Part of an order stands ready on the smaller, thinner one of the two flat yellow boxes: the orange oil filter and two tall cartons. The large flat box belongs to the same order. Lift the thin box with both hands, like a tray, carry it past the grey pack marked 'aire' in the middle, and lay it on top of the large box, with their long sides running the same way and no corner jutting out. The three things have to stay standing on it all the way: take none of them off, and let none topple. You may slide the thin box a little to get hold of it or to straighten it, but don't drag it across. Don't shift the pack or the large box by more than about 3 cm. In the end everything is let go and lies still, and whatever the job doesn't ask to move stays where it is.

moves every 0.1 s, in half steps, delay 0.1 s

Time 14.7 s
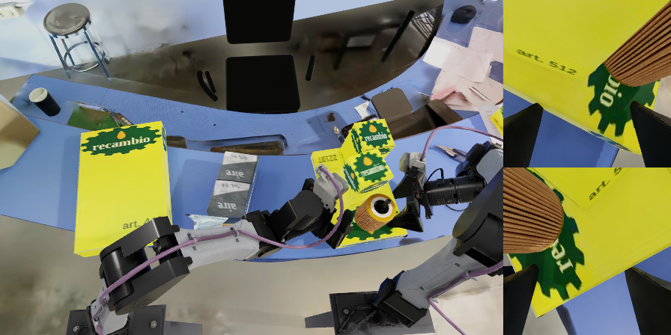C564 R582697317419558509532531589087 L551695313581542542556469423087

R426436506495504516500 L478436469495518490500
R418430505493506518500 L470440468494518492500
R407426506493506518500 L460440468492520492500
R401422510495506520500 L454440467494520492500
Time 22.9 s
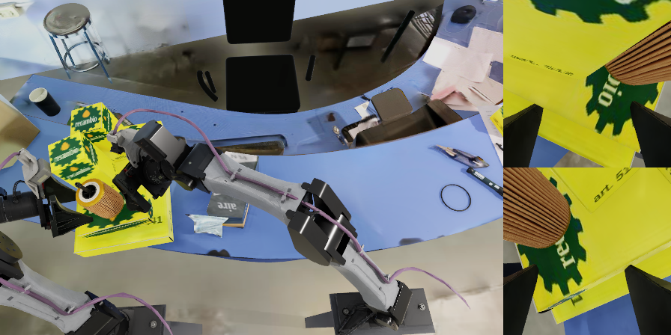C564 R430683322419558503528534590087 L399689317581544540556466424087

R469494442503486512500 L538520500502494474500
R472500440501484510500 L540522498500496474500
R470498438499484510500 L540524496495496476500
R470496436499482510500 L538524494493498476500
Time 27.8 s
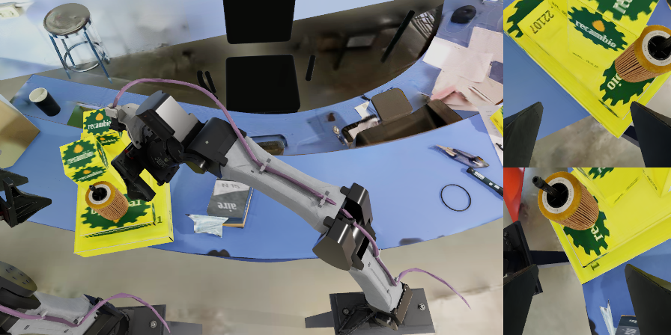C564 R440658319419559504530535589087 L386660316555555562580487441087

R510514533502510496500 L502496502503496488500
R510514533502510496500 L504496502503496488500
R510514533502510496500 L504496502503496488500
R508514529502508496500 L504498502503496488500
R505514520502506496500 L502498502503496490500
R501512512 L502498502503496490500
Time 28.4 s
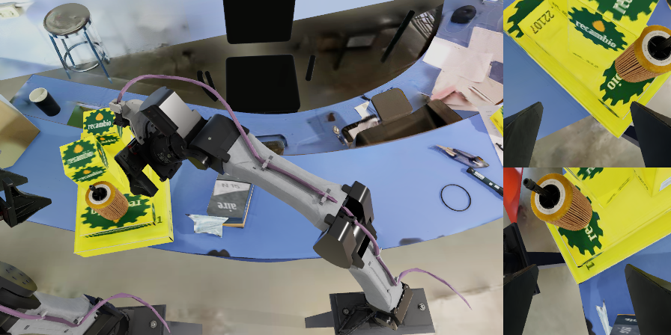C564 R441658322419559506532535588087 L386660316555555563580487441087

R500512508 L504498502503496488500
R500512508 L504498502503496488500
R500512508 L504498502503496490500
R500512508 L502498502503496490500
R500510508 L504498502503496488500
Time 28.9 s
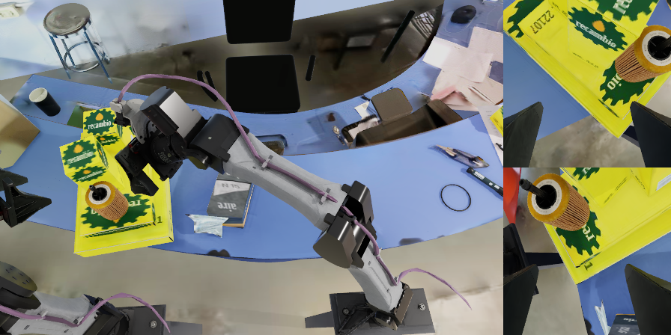C564 R441659323420559507533535588087 L386660316555555563580487441087

R500504506 L504498502503496490500
L504498502503496490500
R500496502 L504498502503496490500
R500494502 L504498502503496490500
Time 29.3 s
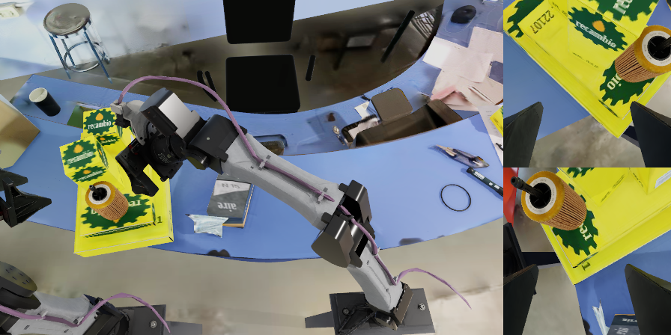C564 R441661323420560507534534588087 L386660316555555563580487441087

R500494502 L504498502503496490500
R500494502 L502498502503496490500
R500496500 L502498500503496490500
L502500500502498492500
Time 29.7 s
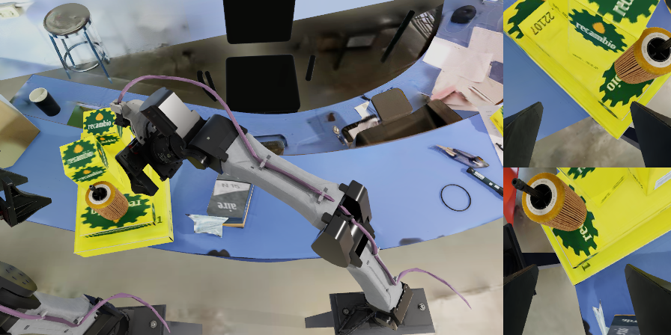C564 R441660323420560507533534588087 L386660317556554563580486441087

L502500500502498492500
L504500500502498492500
L504500502502498492500
L504500500500498492500
L504500500500498492500
L504500500500498492500
L504500500502498492500
L504500500502498492500
L502502500500498492500
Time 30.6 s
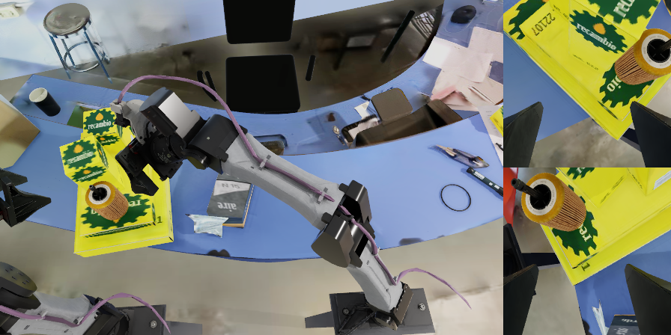C564 R441660323420560507534534588087 L386659317556553564580486442087

L504502500500498492500
L502502500500498494500
L502504500500498494500
L502504500500498494500
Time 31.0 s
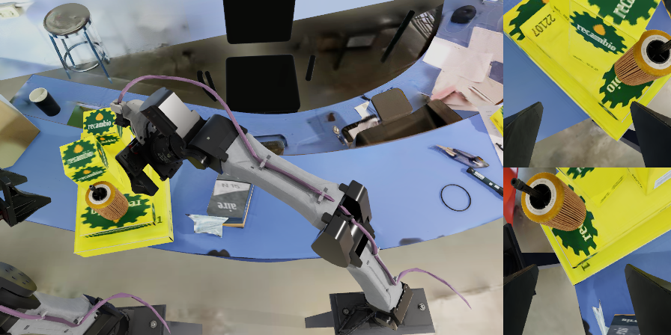C564 R441660323420560507534534588087 L386659317556553564580486442087

done
